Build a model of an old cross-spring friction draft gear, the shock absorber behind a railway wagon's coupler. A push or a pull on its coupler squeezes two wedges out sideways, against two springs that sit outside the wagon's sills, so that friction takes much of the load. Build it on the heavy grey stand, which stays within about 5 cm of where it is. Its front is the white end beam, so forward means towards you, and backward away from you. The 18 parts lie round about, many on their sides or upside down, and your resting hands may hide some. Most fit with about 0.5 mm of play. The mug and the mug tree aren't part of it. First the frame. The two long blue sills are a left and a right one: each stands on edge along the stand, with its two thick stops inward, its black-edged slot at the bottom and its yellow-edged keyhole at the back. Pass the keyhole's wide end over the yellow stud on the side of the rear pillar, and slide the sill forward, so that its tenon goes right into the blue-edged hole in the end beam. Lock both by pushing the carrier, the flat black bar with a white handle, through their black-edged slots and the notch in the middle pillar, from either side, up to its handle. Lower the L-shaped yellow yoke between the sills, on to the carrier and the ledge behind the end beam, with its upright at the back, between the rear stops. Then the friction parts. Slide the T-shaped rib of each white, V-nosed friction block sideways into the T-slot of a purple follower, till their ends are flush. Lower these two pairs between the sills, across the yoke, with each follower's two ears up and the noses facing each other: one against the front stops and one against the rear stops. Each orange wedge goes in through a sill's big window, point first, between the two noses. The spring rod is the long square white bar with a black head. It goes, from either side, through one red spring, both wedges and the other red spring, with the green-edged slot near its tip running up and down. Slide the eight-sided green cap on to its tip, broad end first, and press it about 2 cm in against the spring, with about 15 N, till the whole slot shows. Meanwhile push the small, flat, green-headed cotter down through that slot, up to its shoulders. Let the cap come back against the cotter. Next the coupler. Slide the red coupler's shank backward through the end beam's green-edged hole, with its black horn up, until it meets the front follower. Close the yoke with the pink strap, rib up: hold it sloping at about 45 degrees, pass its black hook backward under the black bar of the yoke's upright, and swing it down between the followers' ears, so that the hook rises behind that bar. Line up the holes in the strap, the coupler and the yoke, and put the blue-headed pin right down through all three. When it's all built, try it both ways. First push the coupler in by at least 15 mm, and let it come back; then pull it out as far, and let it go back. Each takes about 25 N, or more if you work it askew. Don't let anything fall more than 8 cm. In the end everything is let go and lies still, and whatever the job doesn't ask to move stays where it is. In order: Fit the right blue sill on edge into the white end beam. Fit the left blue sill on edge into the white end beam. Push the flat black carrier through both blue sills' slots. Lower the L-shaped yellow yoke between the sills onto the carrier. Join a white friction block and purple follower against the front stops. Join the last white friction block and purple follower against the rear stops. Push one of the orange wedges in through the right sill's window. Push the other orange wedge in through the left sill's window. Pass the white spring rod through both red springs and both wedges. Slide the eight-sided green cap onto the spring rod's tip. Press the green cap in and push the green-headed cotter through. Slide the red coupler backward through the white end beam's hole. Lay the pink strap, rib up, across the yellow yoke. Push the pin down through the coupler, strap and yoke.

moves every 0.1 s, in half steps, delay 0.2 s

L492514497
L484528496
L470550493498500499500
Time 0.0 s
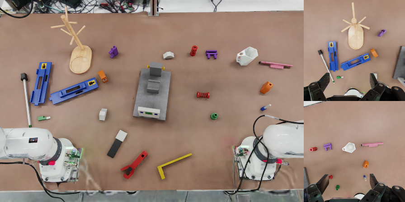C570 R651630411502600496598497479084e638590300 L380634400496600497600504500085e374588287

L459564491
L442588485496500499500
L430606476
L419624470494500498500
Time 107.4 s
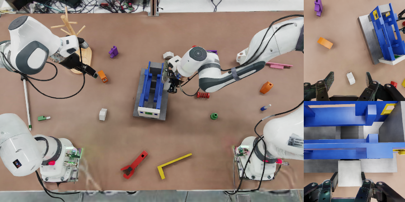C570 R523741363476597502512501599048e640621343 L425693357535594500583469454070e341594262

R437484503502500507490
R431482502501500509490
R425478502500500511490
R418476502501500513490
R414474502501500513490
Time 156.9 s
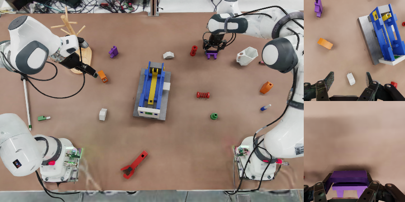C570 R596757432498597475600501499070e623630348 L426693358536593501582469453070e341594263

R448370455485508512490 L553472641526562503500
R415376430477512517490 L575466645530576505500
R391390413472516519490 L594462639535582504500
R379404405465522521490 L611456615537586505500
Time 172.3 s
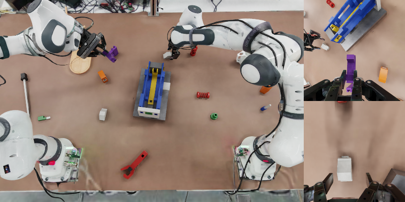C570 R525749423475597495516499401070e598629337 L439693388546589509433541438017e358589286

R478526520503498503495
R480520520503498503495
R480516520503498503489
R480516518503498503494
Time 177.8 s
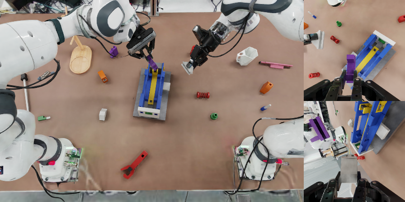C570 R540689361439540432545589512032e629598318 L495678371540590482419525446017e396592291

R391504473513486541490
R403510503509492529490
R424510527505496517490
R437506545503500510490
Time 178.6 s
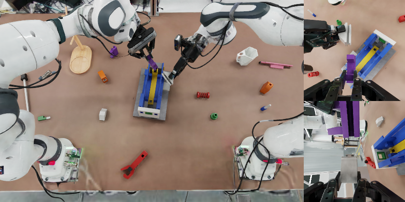C570 R518687349438526426511596524032e624602323 L495679371539590482420524446017e397592291

R479508522
R482508519
R487508512
R495506507
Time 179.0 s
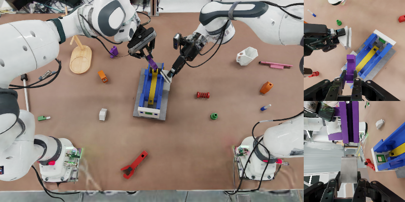C570 R517687351438526426511596525032e624603325 L495679371539590482420524446017e397592291

R499504502
R504502500
R505500498
R506500496 L497500497
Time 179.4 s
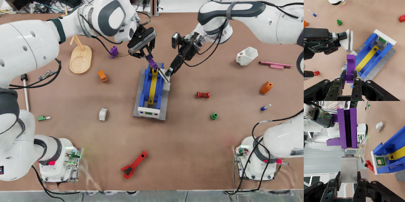C570 R515688353437525427510597524032e623605327 L495678372539590482420524446017e397592291

R506500496 L497500497
R505500498 L497502497
R505500498 L496502499
R504498500 L496504499
R504498500 L496504499
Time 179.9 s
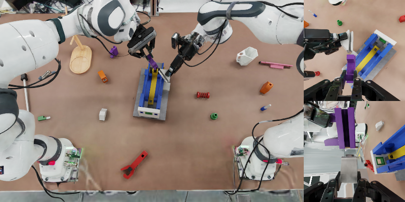C570 R515688352437525426511596524032e623605327 L495678372540590482420525446017e396592291

R503498499 L496502499
R503498499
R503498499
R503498499
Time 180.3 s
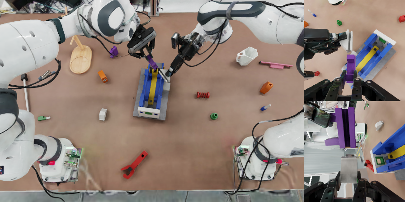C570 R515688352438526426511596524032e623605327 L495678371539590482420524446017e396592291

hold
hold
R503502497
R503502497
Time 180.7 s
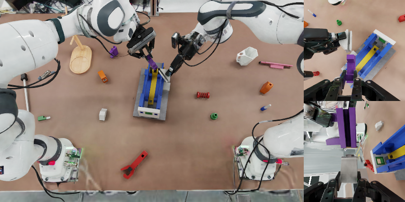C570 R515688352438526426511596525032e623605326 L495678371539590482420524446017e396592291

R503502497
R500502500
R497500501
R493500506501498503490
R490498509
R489498513
R485496518
R482496519
R482498519
R482500515
R483502513
R483504511
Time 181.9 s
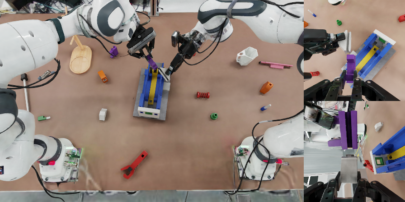C570 R515687354438527427511596526032e623605326 L495678371539590482420524446017e396592291

R484504509
R484504509
R484504509
R484504509
R489504507
R494504504
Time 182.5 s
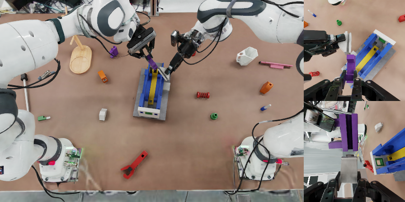C570 R514687354438527426511596526032e623605327 L495678371539590482420524446017e396592291

hold
hold
R505496498
R505494498
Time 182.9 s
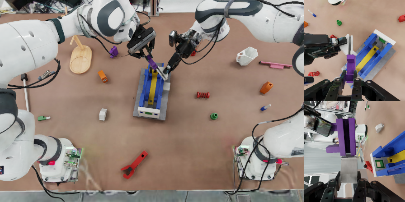C570 R512688355438525426510596525032e622607330 L495678371539590482420524446017e396592291

R505496498
R506496496
R506496496
R506496496
R506496496
R506496496
R504498495
R503500497
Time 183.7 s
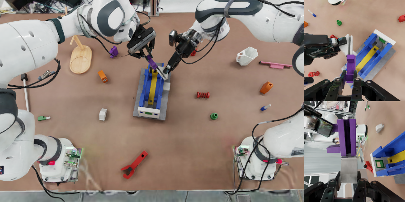C570 R512688355438526426510596525032e622607329 L495678371539590482420524446017e396592291

R503502497
R503504497
R503504499
hold
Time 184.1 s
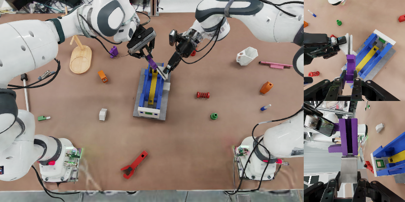C570 R513687355438526426510596525032e622607329 L495678371539590482420524446017e396592291

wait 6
R499500504
R499500504
R496500505
R495500507
R495500507
R495500509
R493498506
R493496506
R493496508
R493496508
R493498508
R492500510
R492500510
R492502510
R493502508
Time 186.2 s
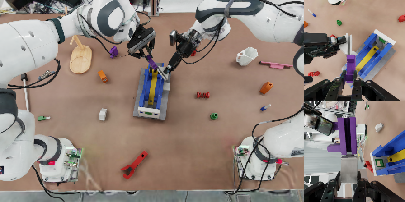C570 R513688355438526426510596525032e623607329 L495678371539590482420524446017e396592291

R493502508
R492500510
R490500511
R490500511
R487502512
R486502514
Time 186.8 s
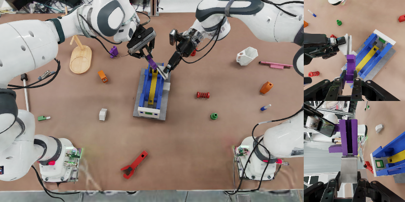C570 R513687356438526426510596526032e623607329 L495678371539590482420524446017e396592291

R483502517
R480502520
R477502523 L501502496
R477502523 L502502494
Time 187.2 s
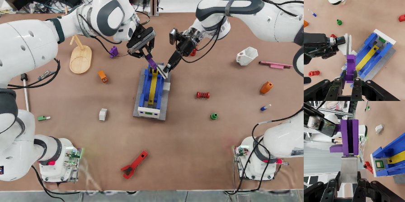C570 R513687357438527426510596526032e622607329 L494678372539590483420524446017e396592291

R473500526 L505502493
R472500530 L505500491
R472498530 L507500492
R469498533 L508500490
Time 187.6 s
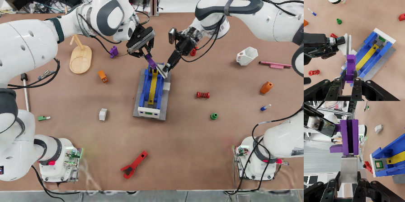C570 R512687357439527426510596527032e622608330 L494678372539590483420524446017e396592291

R500500500500500500490 L508500490
R500500500 L510500489
L510500489
L508500490
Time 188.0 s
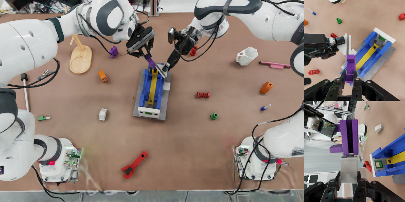C570 R512687358440527425510596526032e622609331 L494678373539591483420524446017e396592291

R498498506 L507498494
R495498507 L506498496
R495498507 L506498496
R498504499503504503490 L503494499
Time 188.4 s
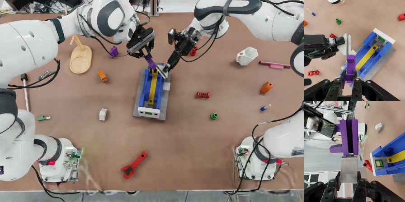C570 R512687357440527424510596526032e622609331 L494679372539591483419524446017e396592291

R499510491504506506490 L499492502
R498510493504506506490 L499492502
R497508497504506506490 L499492504
R494502500502506505490 L498494506
R493500502502506505490 L495494507
R490498503502506507490 L497494508
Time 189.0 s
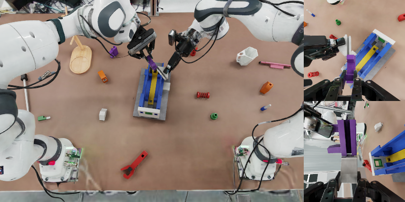C570 R513688356440528425510596527032e622608330 L495679371538591482419524447017e396592291

R490498503502506507490 L497494508
R490498505502506505490 L498494506
R490498505502508505490 L498496506
R490498505502508505490 L498496506
R490498505502508505490 L498496506
R490498505502508507490 L498496506
R490498503500506504490 L499496504
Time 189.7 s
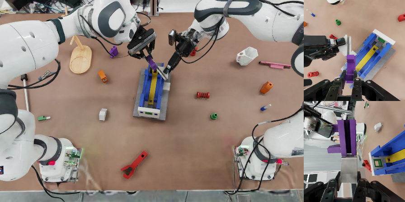C570 R513688356440528425510596528032e622608330 L495679371538591482419524446017e396592291

R493498502 L502496501
R496496500 L503496499
R496498500 L503496499
R496498500 L503496499
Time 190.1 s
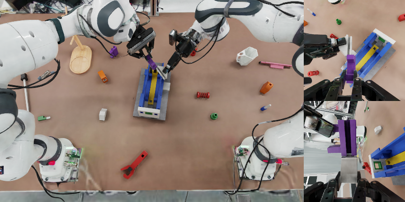C570 R512689357437527427509596528032e622607329 L494679372539590483420524446017e396592291

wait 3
R501502498
R503500499
hold
R504500501
R504500501
R503500503
R503500503
R503500503
R503498503
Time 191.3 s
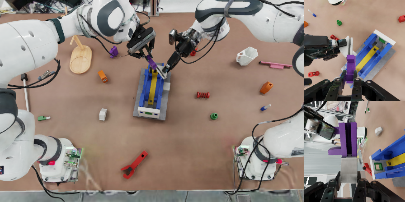C570 R511688357436527428508596528032e622607329 L495678371540590482420524446017e396592291

R501498503
R501498503
R501498503
R500500504
R502502505
R502502505
R500504504
R500504504
R500502504
R498502506501498503490
R495504507502500505490
R496504511500492511490
R496504516499484515490 L499504497
R496500518492484505490 L499504497
R494498517484488498490 L498506499
R490498511484500490490 L496506500
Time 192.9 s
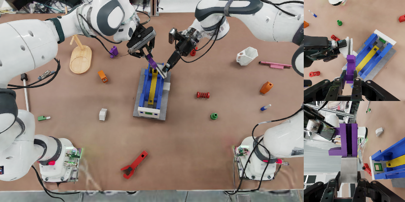C570 R511687358438526426505595529032e622608330 L495677372540590482420525446017e396592291

R489498507488512485490 L496506500
R488500504500518487490 L496506499
R486502503512522491490 L496506499
R490504503518514496490 L496504499
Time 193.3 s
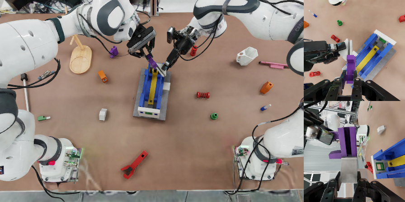C570 R510687360439524424507597525032e622611333 L495678372540590482420525446017e396592291

R493504506524506498490 L499504497
R496500511515494499490
R494498515505486498490
R493496514492488497490 L501504498
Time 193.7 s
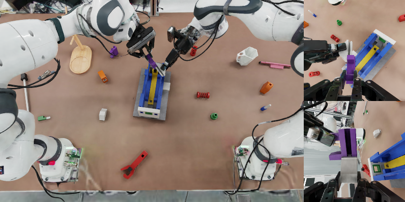C570 R510687360437530428510595530032e622609331 L495678372540590482419525446017e396592291

R490492516479490499490 L500504496
R484494513475502504490 L500504496
R481494512476512508490 L500504496
R483496513488512509490 L499504497
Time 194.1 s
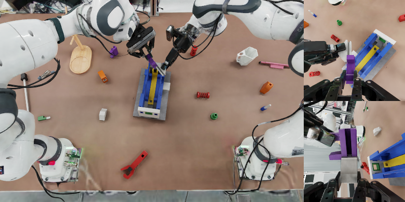C570 R510687361440529425509595530032e621610332 L495678372540590482420525446018e396592291

R484496515500512511490
R485494522505508504490 L504498500
R484490526506506500490 L504496500
R483490530504506500490 L504496500
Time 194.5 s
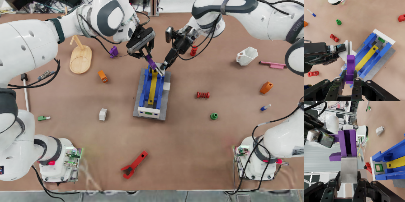C570 R509688360439525425508596525032e621613334 L494679372539590482420524446017e396592291

R480488531504506500490 L504496500
R481490529 L505498498
R481490527 L503498499
R482492525
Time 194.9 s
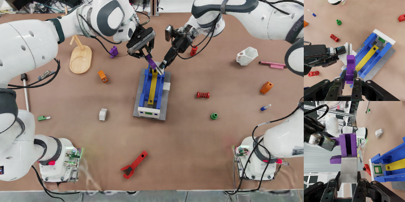C570 R508687362438526426507596528032e621613334 L494678371539590482420524446017e396592291

R485494522 L496498505
R484494522 L496500505
R483496524 L496500505
R486496520 L494500504
